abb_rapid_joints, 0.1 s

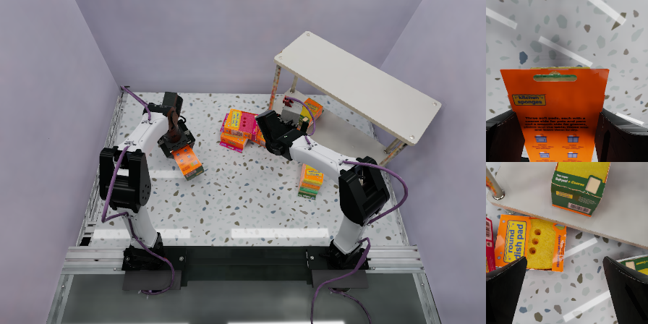R joints 37 104 76 -23 52 40, 420 -150 153, 77 -41 -48, -43 -90 8, 86. L joints -8 107 84 -55 -3 -40, 366 239 99, 21 2 -98, 52 -85 10, 66. Camera -139 44 962, 47 -3 -88, -1 -100 3
T_ROB_R: MoveAbsJ [36.7,104.3,76.1,-23.1,52.1,39.7], vmax, fine, tool0;
T_ROB_R: g_MoveTo 85.5;
T_ROB_L: MoveAbsJ [-8.0,107.2,84.3,-55.0,-2.9,-39.7], vmax, fine, tool0;
T_ROB_L: g_MoveTo 65.7;

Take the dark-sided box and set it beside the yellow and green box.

T_ROB_R: MoveAbsJ [39.2,97.6,70.6,-21.8,40.8,28.9], vmax, fine, tool0;
T_ROB_R: g_MoveTo 86.6;
T_ROB_L: MoveAbsJ [-13.2,110.2,90.0,-59.8,-0.8,-51.6], vmax, fine, tool0;
T_ROB_L: g_MoveTo 61.3;
